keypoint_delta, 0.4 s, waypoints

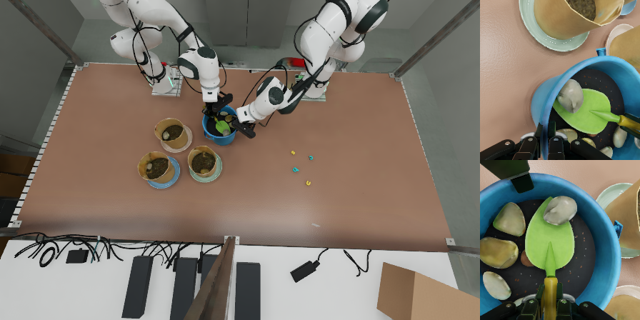R -134 865 537, -2 98 -22, -68 -17 -72, 17. L -10 872 469, -45 89 6, -81 -44 40, 10. Camera 1047, 1 95 31, 100 -1 0

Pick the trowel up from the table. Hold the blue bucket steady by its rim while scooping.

R472481525519486455540492481 L502497501508504496492496504
